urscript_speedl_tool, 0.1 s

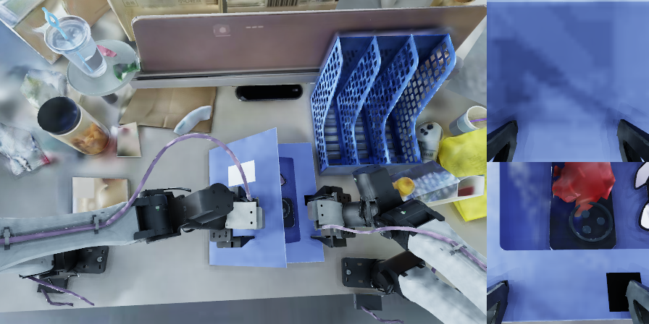R 186 713 55, -65 76 0, -2 -1 100, 90. L 17 652 47, 71 71 -2, 1 -3 -100, 76. Camera 778, 1 96 27, 100 -1 0

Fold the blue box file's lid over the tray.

speedl(in_tool([0.000, 0.000, 0.000, 0.00, 0.00, 0.00]), a=5) # right
rq_move(0) # right
speedl(in_tool([-0.026, 0.002, 0.136, -0.02, -0.02, 0.00]), a=5) # left
rq_move(40) # left
